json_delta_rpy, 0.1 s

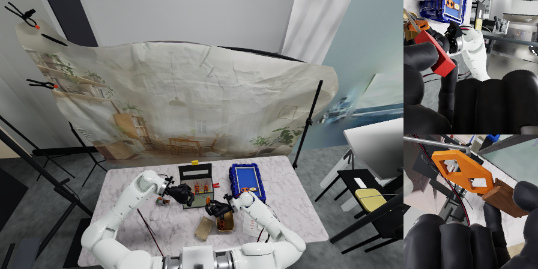R 379 -81 196, 71 62 -34, 66 -75 2, 25, tips -15 -139 197, -4 -166 190, -30 -137 94, -13 -136 82, 2 -128 80. L 356 27 398, 45 -44 -78, -50 -84 19, 15, tips -27 154 183, -18 166 177, -29 139 86, -18 136 76, 1 131 70. Camera -122 -17 1337, 70 -4 -71, -8 -100 -2

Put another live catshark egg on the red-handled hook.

{"right": {"position": {"x": 0.4, "y": -0.2, "z": -0.4}, "grip": 0.00}, "left": {"position": {"x": 0.8, "y": 0.5, "z": -0.3}, "grip": 0.00}}
